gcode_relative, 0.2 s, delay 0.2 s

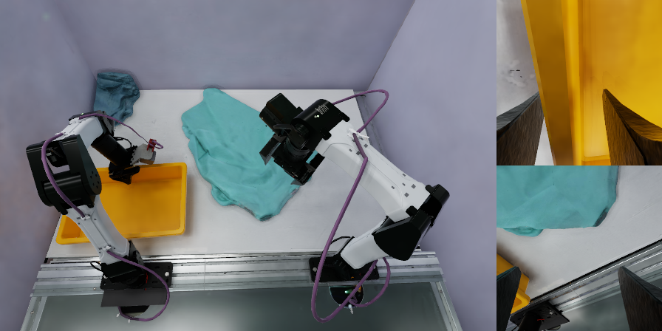R 223 -114 233, 30 -3 -95, -63 -76 -17, 83. L 322 377 38, -10 -33 -94, -99 -4 12, 47. Camera -121 -5 853, 50 -3 -86, -3 -100 1

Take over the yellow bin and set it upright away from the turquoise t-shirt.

T1 G91 G1 X0.0 Y0.0 Z0.0 A0.0 B0.0 C0.0 S83.2
T2 G91 G1 X4.6 Y9.1 Z35.2 A0.0 B-2.0 C-0.1 S71.2
